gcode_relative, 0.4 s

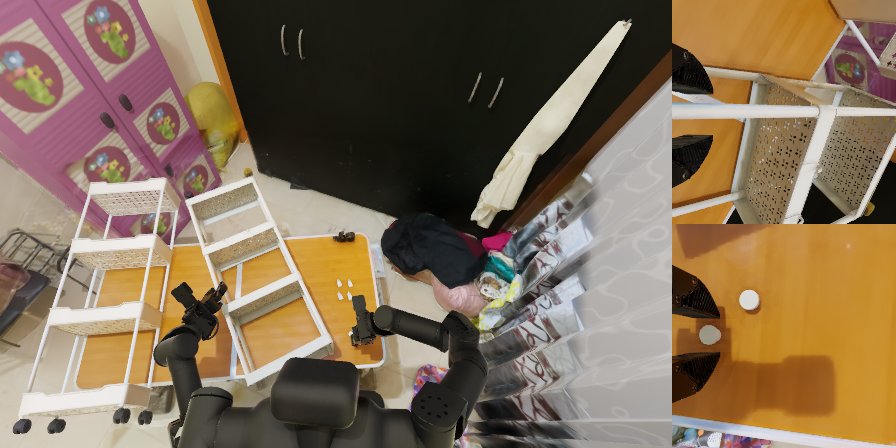R 301 -138 29, -2 0 -100, 18 -98 0, 31. L 460 414 190, 74 6 -67, 42 -82 39, 37. Camera 26 -34 1446, 50 0 -87, 1 -100 0

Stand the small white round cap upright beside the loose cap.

T1 G91 G1 X-0.5 Y-0.4 Z60.1 A0.0 B0.0 C0.0 S31.4
T2 G91 G1 X-36.2 Y-2.9 Z45.5 A-0.1 B0.0 C0.0 S44.3
